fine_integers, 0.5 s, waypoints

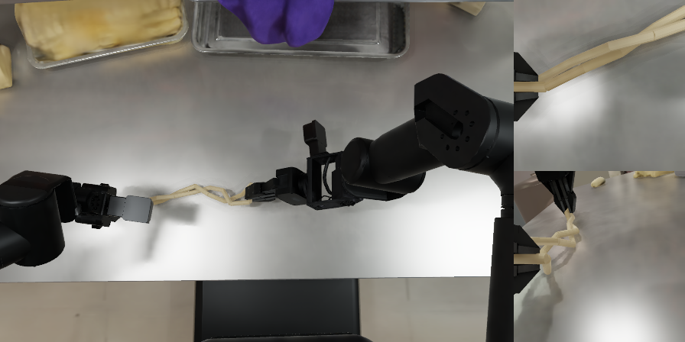R 302 47 47, -7 84 -54, -18 -54 -82, 10. L 270 354 23, 0 0 -100, -99 13 0, 10. Camera 193 2 917, 18 4 -98, 0 -100 -4
30150,4739,4732,-21383,1487,1836,1016,27032,35369,2306,20716,-23589,27,1012

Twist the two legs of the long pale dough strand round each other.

30528,3326,2558,-24715,-176,806,772,27019,35365,2303,20719,-23594,32,768
